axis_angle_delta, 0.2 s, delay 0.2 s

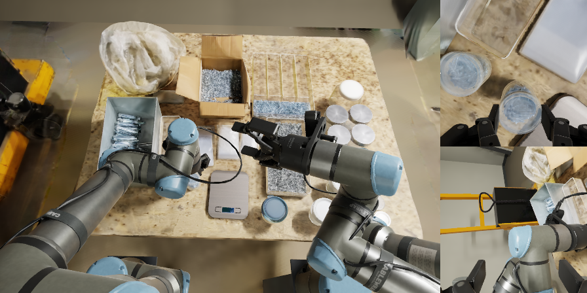R 299 -20 430, 42 85 -33, -14 -29 -95, 88. L 334 115 76, 0 0 -100, 57 -82 0, 54. Camera -14 20 1003, 45 0 -89, 2 -100 1

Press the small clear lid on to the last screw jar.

right position: 0.0 0.0 0.0; rotation: 0.55 -0.68 -0.49 0.1
left position: 0.1 0.0 0.0; rotation: -0.11 -0.93 0.36 0.1; gripper: 1.4
